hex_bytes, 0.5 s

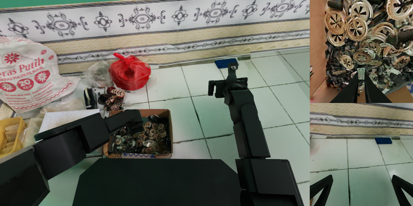R 305 483 392, 10 52 85, 99 -17 -1, 99. L -112 747 273, -16 98 8, 35 14 -93, 10. Base. Camera 835, 1 86 50, 100 -1 0

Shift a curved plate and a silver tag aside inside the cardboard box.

80080080080080080002283B84090C814805842EBC800800800
